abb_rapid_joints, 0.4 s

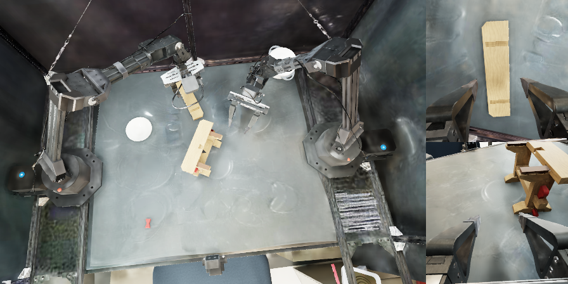R joints -51 29 27 62 86 -149, 107 -133 64, -82 48 -32, 51 86 1, 53. L joints 38 39 -24 -13 81 110, 274 35 64, -23 -7 -97, -34 94 1, 62. Camera -222 -22 923, 31 -2 -95, -10 -99 -2
T_ROB_R: MoveAbsJ [-51.2,29.3,27.3,62.1,85.8,-149.1], vmax, fine, tool0;
T_ROB_R: g_MoveTo 53.5;
T_ROB_L: MoveAbsJ [37.8,38.7,-24.5,-12.8,81.1,110.4], vmax, fine, tool0;
T_ROB_L: g_MoveTo 61.7;

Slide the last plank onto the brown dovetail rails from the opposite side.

T_ROB_L: MoveAbsJ [37.3,40.0,-21.7,-12.6,76.7,111.4], vmax, fine, tool0;
T_ROB_L: g_MoveTo 62.4;
